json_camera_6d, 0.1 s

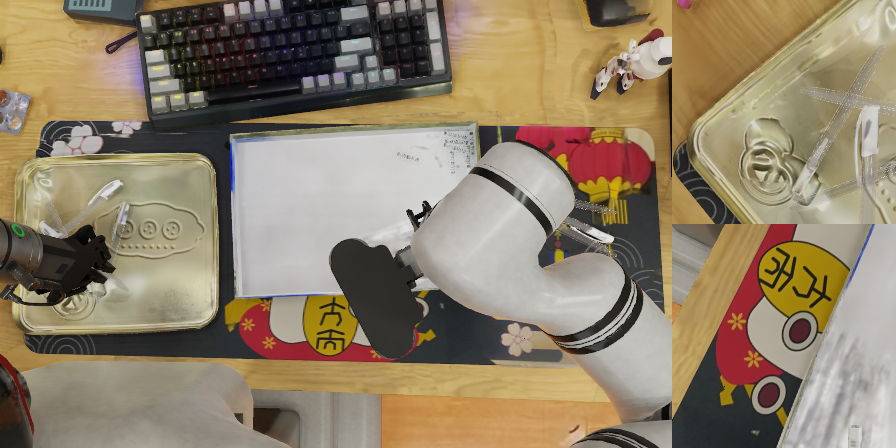R 106 26 648, 4 10 99, -46 -88 11, 8. L -271 54 659, 16 19 97, 60 -80 5, 8. Camera 714, -4 -10 -99
{"right": {"position": [0.106, 0.026, 0.648], "rotation": [-0.886, 0.464, -0.009, -0.462, -0.880, 0.108], "gripper": 0.008}, "left": {"position": [-0.271, 0.054, 0.659], "rotation": [-0.784, -0.571, 0.241, 0.599, -0.799, 0.053], "gripper": 0.008}}

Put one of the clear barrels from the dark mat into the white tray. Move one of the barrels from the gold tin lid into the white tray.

{"right": {"position": [0.071, 0.027, 0.649], "rotation": [-0.920, 0.393, 0.001, -0.390, -0.914, 0.109], "gripper": 0.000}, "left": {"position": [-0.271, 0.054, 0.659], "rotation": [-0.785, -0.571, 0.241, 0.598, -0.800, 0.053], "gripper": 0.000}}
